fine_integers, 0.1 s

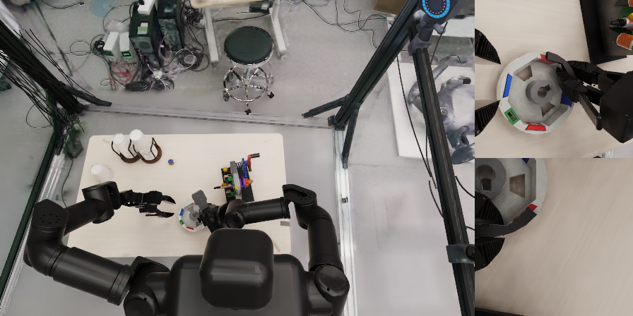R 320 146 18, 42 26 -87, 52 -86 0, 14. L 308 288 71, -1 -59 -81, -100 5 -2, 40. Camera 48 -5 1288, 38 0 -93, 0 -100 -1
31967,14585,1770,-28039,-7778,-7441,1407,30808,28840,7110,18010,-19172,6144,4008

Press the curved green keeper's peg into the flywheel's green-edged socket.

31959,14578,1770,-28044,-7768,-7445,0,31234,31103,7772,19975,-18970,6271,3934
